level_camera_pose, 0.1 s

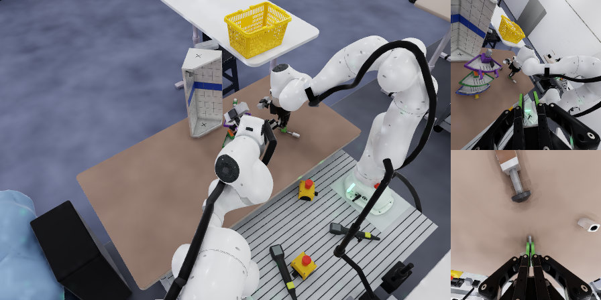R 281 1155 1060, 15 98 -8, 50 0 87, 5. L 141 785 734, 42 42 81, 67 -75 4, 28. Camera 1171, 0 78 63, 100 0 0
R570789515515598492550500587005 L535696434542542581567425504028

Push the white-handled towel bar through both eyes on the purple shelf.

R570789515515599492550500587000 L533695431548533581556417501028
